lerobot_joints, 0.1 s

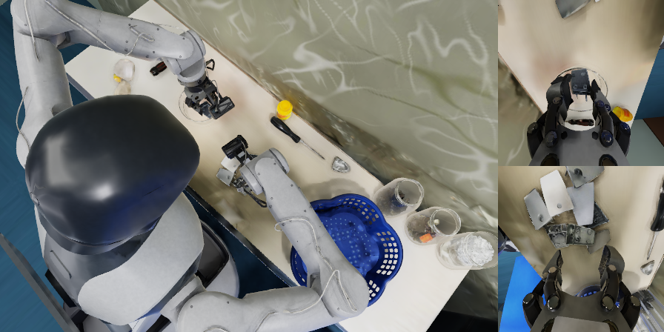R joints -6 -56 2 -114 -20 -3 78, 343 -34 67, 12 20 -97, 99 -12 10, 70. L joints -33 -32 37 -110 17 -45 -46, 364 225 100, -1 -21 -98, -100 9 -1, 31. Camera 125 -229 1137, 19 21 -96, 73 -68 0
{"right_j1.pos": -6.4, "right_j2.pos": -55.6, "right_j3.pos": 2.3, "right_j4.pos": -113.9, "right_j5.pos": -19.9, "right_j6.pos": -2.5, "right_j7.pos": 78.4, "right_grip.pos": 58, "left_j1.pos": -32.7, "left_j2.pos": -31.9, "left_j3.pos": 37.5, "left_j4.pos": -110.2, "left_j5.pos": 16.7, "left_j6.pos": -44.6, "left_j7.pos": -46.1, "left_grip.pos": 26}

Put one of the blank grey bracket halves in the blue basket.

{"right_j1.pos": -5.4, "right_j2.pos": -57.2, "right_j3.pos": 1.2, "right_j4.pos": -112.6, "right_j5.pos": -20.1, "right_j6.pos": -2.3, "right_j7.pos": 78.2, "right_grip.pos": 59, "left_j1.pos": -33.6, "left_j2.pos": -29.6, "left_j3.pos": 38.2, "left_j4.pos": -110.1, "left_j5.pos": 16.1, "left_j6.pos": -44.7, "left_j7.pos": -47.0, "left_grip.pos": 0}
